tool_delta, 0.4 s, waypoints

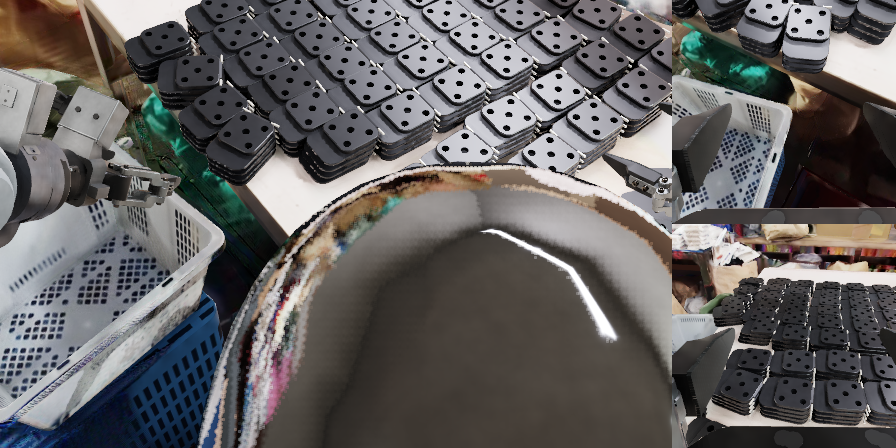R 286 589 529, -68 19 71, 72 -1 69, 92. L -208 688 565, 30 71 64, 90 0 -43, 85. Camera 827, 0 81 58, 100 0 0

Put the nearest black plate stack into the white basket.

R472447632527504496495 L539510559495463508491
